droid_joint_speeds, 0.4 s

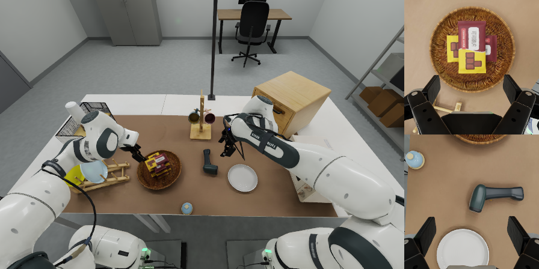R joints 7 -16 17 -124 30 115 -76, 416 -72 267, -2 41 -91, 100 3 -1, 87. L joints -14 -36 11 -145 -10 119 60, 405 347 235, 16 -24 -96, -85 -53 -1, 87. Camera -81 17 964, 65 1 -76, 1 -100 -1

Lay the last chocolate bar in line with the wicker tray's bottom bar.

[0.00, 0.00, 0.00, 0.00, 0.00, 0.00, 0.00, 0.00, -0.02, -0.01, 0.02, -0.01, 0.01, 0.02, -0.01, 0.00]
